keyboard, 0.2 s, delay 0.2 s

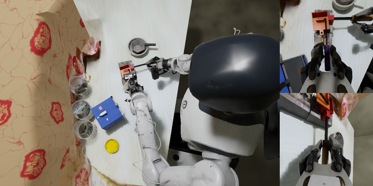R 52 1127 515, -87 46 20, -22 -71 68, 22. L -36 1084 359, -17 70 69, 97 0 25, 18. Camera 1206, 0 96 27, 100 0 0

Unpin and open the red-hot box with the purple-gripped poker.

R> r1 w1 x22 L> r11 x18
